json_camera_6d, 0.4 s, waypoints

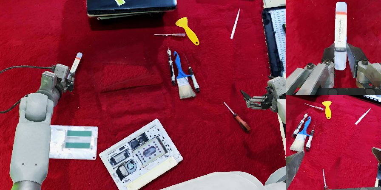R 357 -37 1138, -32 -46 83, 89 -45 10, 101. L -269 -84 1338, 18 -43 89, 96 28 -6, 17. Camera 1329, 0 -21 -98
{"right": {"position": [0.357, -0.037, 1.138], "rotation": [-0.328, -0.763, -0.557, 0.887, -0.451, 0.096], "gripper": 0.101}, "left": {"position": [-0.269, -0.084, 1.338], "rotation": [0.228, -0.859, -0.458, 0.957, 0.285, -0.056], "gripper": 0.017}}

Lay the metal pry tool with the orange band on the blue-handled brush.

{"right": {"position": [0.357, -0.037, 1.138], "rotation": [-0.329, -0.763, -0.557, 0.887, -0.452, 0.096], "gripper": 0.101}, "left": {"position": [-0.211, -0.084, 1.302], "rotation": [0.190, -0.856, -0.480, 0.964, 0.254, -0.072], "gripper": 0.004}}
